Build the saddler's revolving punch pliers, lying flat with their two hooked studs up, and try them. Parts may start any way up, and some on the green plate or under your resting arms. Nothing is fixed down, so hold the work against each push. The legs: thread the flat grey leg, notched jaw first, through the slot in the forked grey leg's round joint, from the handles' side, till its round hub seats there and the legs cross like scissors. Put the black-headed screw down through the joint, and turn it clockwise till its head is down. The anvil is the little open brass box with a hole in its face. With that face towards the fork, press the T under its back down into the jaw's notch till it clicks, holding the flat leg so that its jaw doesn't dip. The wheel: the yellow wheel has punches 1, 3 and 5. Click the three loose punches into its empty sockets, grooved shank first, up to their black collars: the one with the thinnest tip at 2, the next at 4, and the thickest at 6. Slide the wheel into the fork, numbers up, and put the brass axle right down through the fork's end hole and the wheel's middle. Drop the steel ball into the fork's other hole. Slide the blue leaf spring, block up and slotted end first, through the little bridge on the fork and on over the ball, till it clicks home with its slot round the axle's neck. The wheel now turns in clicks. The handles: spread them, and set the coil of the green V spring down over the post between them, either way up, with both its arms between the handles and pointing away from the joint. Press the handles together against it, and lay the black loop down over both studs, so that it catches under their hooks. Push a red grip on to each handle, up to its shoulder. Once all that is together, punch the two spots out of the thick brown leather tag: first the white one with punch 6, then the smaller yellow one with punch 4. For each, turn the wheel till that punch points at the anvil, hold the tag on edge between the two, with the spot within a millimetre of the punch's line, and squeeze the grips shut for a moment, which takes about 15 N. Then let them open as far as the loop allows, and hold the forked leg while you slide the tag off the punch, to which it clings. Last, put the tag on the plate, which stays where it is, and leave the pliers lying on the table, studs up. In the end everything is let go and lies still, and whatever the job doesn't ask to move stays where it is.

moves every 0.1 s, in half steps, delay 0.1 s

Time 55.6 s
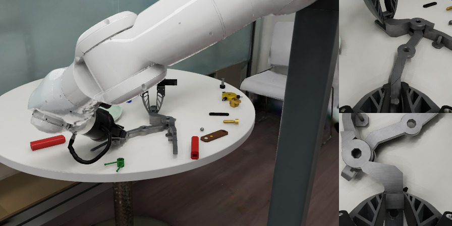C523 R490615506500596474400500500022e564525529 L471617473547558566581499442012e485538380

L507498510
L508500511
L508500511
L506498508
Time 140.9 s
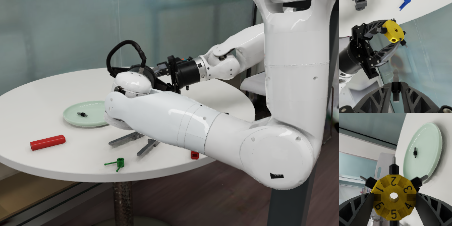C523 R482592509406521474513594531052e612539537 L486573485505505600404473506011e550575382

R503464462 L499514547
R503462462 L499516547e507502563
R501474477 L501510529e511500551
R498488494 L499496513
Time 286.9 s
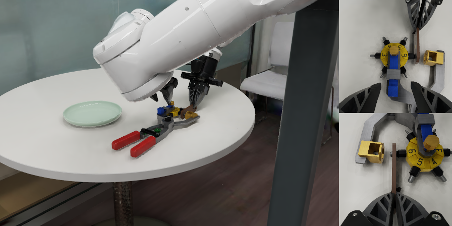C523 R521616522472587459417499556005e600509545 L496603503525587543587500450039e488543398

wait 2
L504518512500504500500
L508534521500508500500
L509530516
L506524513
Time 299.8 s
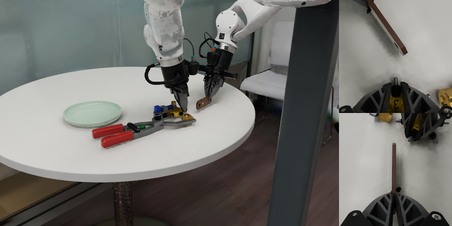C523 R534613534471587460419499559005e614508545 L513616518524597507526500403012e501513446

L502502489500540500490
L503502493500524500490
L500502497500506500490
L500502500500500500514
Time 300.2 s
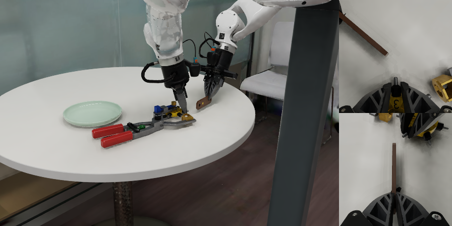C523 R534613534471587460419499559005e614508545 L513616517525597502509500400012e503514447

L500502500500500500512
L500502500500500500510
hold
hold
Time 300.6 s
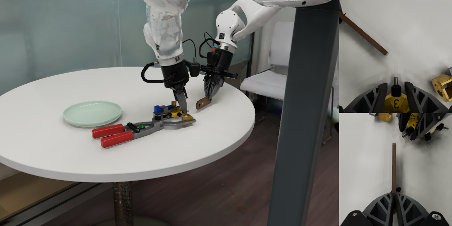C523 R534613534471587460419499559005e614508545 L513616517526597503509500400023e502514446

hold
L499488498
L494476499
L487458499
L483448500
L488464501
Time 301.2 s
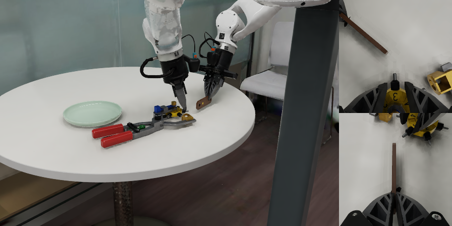C523 R534613534471587460419499559005e614508545 L512610516525597502509500400023e501511446

L494486502
hold
hold
hold
R497488482500512500496 L484472484500494497540
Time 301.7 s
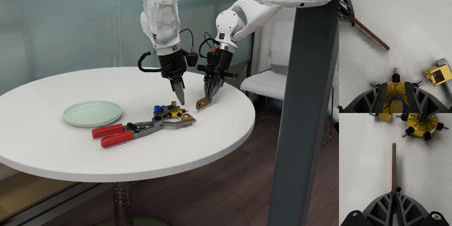C523 R534613534471587460419499559005e616508545 L511608516525597502509500400023e498507443

R494474463500524500496 L467448470503488493540
R490480434500534503496 L432432452504482492540
R486494417500540503496 L415432435503480491540
R496518420497532500496 L403446424505478489534
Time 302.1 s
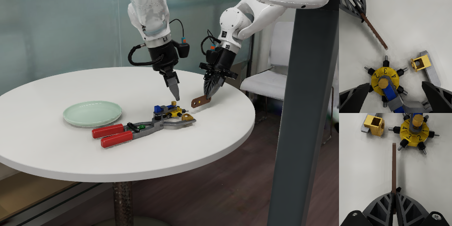C523 R531611524461587470437498577005e621508544 L501597507530595507519501402083e490501433

R498532438497526500496 L401462418505476489518e441488390
R502526472499514498496 L399482414505476489505e450508393
R504510485 L399494414505476489500
L401516413504476488500
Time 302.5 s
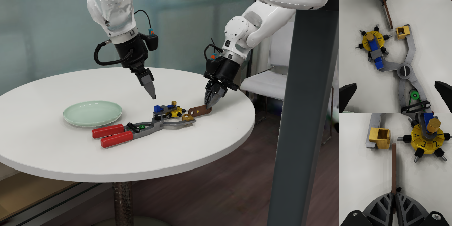C523 R531615516458587474446499584005e621510544 L481592491536592515534502406101e480499414

L403530414502478489500
L406552417502476489500
L412566423502476489500e494564456
L432572438500478490500e499568474
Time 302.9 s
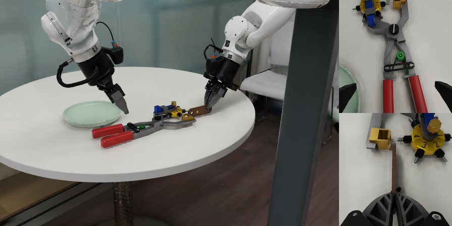C523 R531615516458587474446499584005e621510544 L463600475541589523547501412101e477506403

L449570455503482493500
L476540480502490496500
L493514493
L501498504
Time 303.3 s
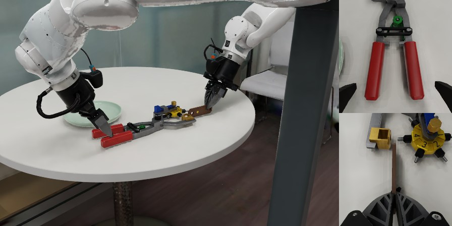C523 R531615516458587474446499584005e621510544 L457609469541587527555500416101e477515401

hold
hold
R482502488 L510518508
R467502477502502499496 L515532511
R473500479 L515528507
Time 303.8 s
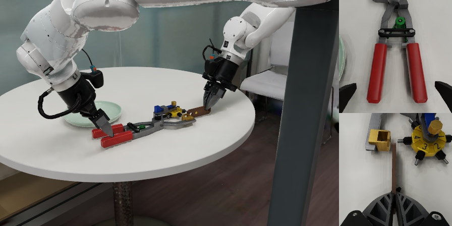C523 R528615515458587475446499584005e618510544 L458612471541587528555500416101e477516402

R481500484 L511524505
R482500485 L511526505500502500500
R483500490 L511522502
R485500493 L507516503
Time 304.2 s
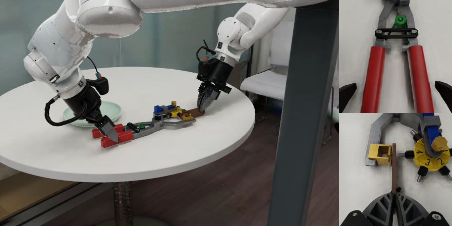C523 R524615511459587474446499584005e614511545 L460616472542587527554500416101e478518404

R485500493502500499496 L504512502
R488500494 L506512501
R488500494 L502506499
R488500494 L500504497
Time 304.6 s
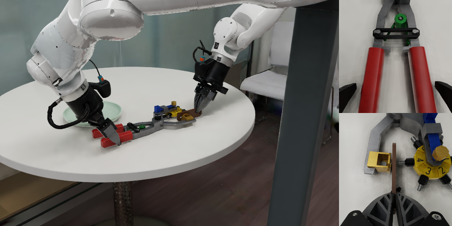C523 R522615510459588475446499584005e611511545 L461617473542587527554500416101e479519405

R489500495
R494506499
R498510501
R500508500 L499502498498502501470
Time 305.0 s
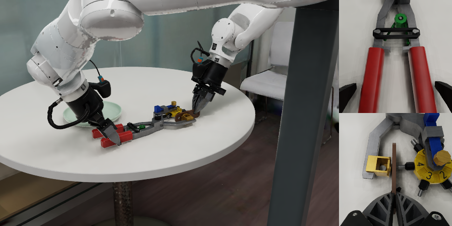C523 R521616509459588475446499584005e609512545 L461617473542587527554500416101e479519405

L499502498500502500470
L500502500500500500481
hold
hold
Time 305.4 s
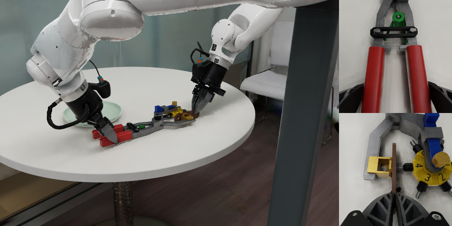C523 R520616509459588475446498584005e609512545 L461618472542587527554500416074e479520405

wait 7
R501500502
hold
hold
hold
hold
hold
hold
L500500500500500500460
L500500500500500500460
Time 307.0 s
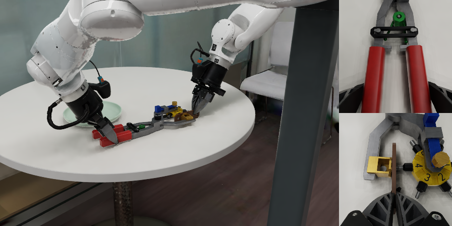C523 R521616510459588475446498584005e609512545 L461618472542587527554500416062e479520405

L500498500500500500460
L500498500500500500460
L500498500500500500460
L500498500500500500460
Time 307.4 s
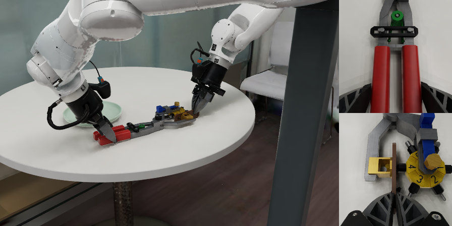C523 R520616510459588476446498584005e609512545 L461618472542587527554500416055e479520405

hold
hold
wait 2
L500498500500500500521
L500498500500500500521
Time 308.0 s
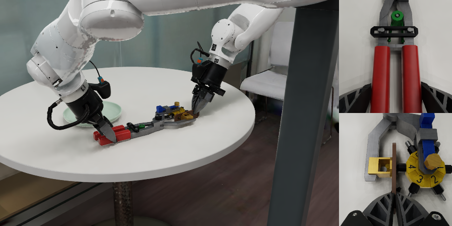C523 R521616510459588475446498584005e609512545 L461618472542587527554500416065e479520405

L500498500500500500517
hold
hold
hold
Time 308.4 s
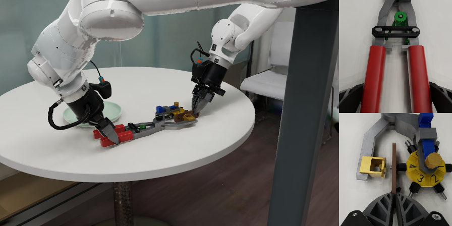C523 R521616510459588475446498584005e609512545 L461618473542587527554500416075e479520405

hold
L497498500500500500529
L497498500500500500529
L497500500500500500517
hold
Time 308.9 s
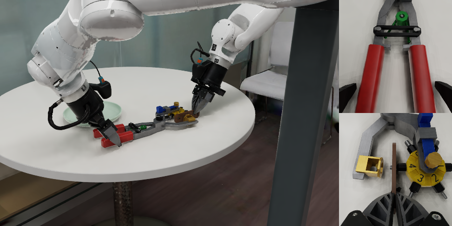C523 R521616510459588475446498584005e609512545 L461618472542587527554500416103e479520405

hold
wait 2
L494488499
L489478495
L480460492
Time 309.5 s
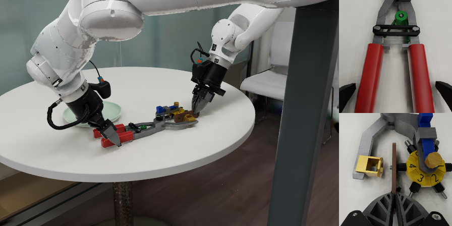C523 R521616510459588475446498584005e609512545 L460616472542587526554499416103e478519404

L475450488
L502464513503498498460
L535480539505498494460
L557490553509498491460
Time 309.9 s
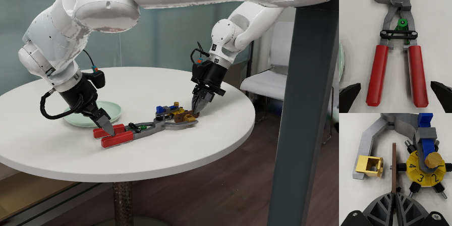C523 R521616510459588475446498584005e609512545 L461610473544585528555499416071e478516403

L558490555509498491467
L557490550506498491480
L536494534504500495492
L536494534505500494500e504516502
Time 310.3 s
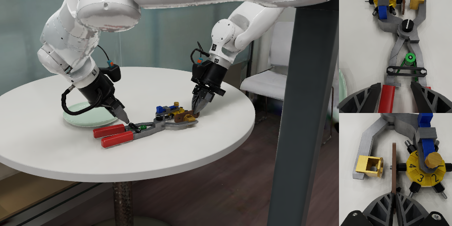C523 R521616510459588475446498584005e609512545 L471608483548582532556500417039e478516404

L544492542506498491500e504520502
L557492550508498490500
L537494533504498495500
L538494534504498495500
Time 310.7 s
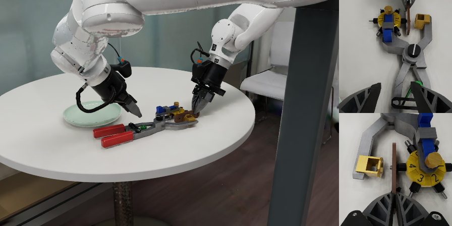C523 R521616510459588475446498584005e609512545 L480607491551578537558500419039e479519406

L540492540505498494500
L547492540506500491500
L537494533504498492500
L521496520
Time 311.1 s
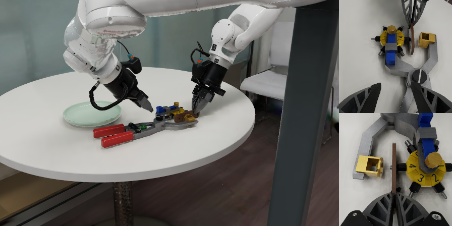C523 R521616510459588475446498584005e609512545 L486606498554574540559500419039e479520408

L519496516
L520496518503500498500
L521496520
L516498513
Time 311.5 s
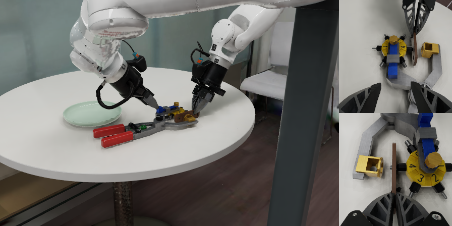C523 R521616510459588475446498584005e609512545 L490605501555573541559500420039e480521409

L514498512500500497500
L514496512e503512500
L511498512503498498500e502512499
L511496512
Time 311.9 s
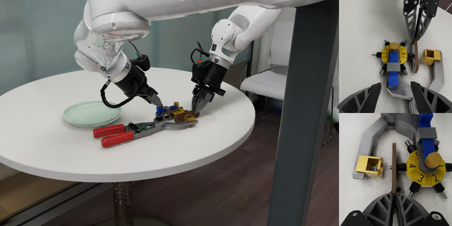C523 R521616510459588475446498584005e609512545 L492605503556572542560500420039e480522410

L506498505
hold
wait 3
L515516511500504500500
L524528520499506498500
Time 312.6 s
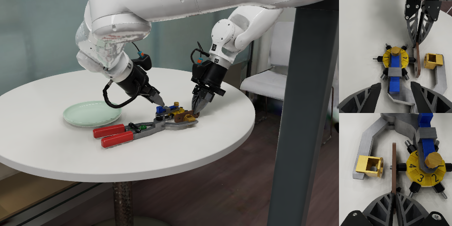C523 R521616510459588475446498584005e609512545 L493605505556571542560501420039e481523411

L523526516
L516522513
L515520511
L516520509
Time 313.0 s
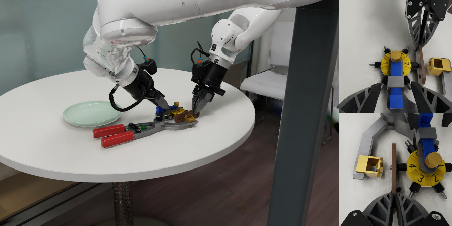C523 R521616510459588475446498584005e609512545 L498610508558571541558500419039e483526416

L511516505
L506514505
L504510502
L501506502
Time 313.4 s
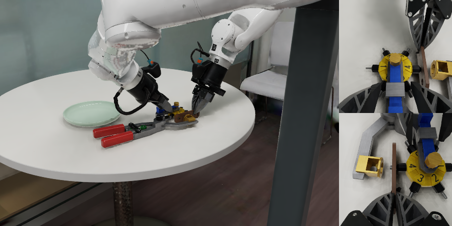C523 R521616510459588475446498584005e609512545 L500612509558571541558499419039e485528417

hold
L499502498501502502462
L498502497501502502462
L498502497500500500476
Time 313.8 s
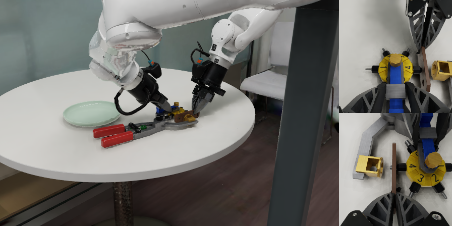C523 R521616510459588475446498584005e609512545 L500612509558571541558500418022e485528418

L498502497500500500479
L499502498498500501479
L499502498498500501479
R503500498 L498502497
R504498495 L498502497
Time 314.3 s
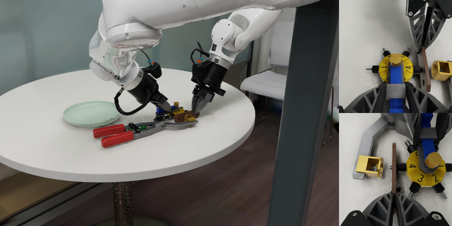C523 R521616510459588475446498584005e609512545 L500612509558571541558500418022e485528418

R504500492 L498502497
R505500489
R508500487
R507500485
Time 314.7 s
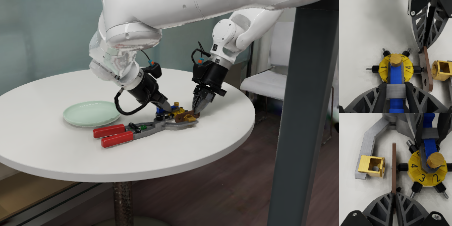C523 R522616508459588475446498584005e610512545 L500612509558571541558500418022e485528418

R505500489
hold
hold
hold
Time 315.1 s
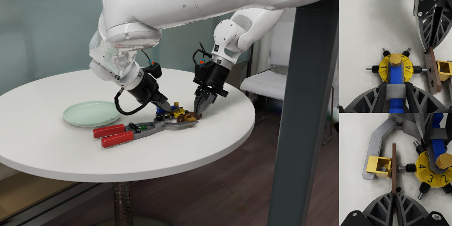C523 R522616507459588475446499584005e610512545 L500612509558571541558500418022e485528418

R502494506
R506488508
R507474510 L499502498500500500514
R508462511 L499502498500500500509
R507448510 L495492496500500500507
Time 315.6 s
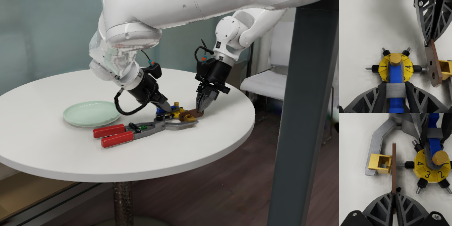C523 R524612508460588475446499584005e614510545 L500613509557572540557500418031e484527417

R504438509 L492480499
R499458506 L483468493
R493482505 L478460489
R466480504508500504496 L479438488
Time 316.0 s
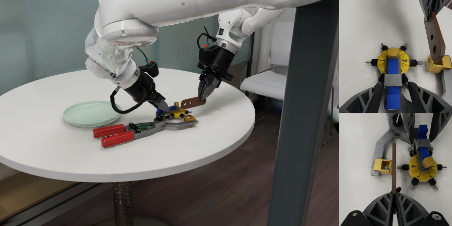C523 R525605509459588475446499584005e617508544 L496609506557572539557499418031e482524414

R435466509514498510496 L484422487
R395456507520494518496 L476400476
R377462513523494518496e420510504 L466388462
R367472512525494519496e410518500 L455388449e481458423
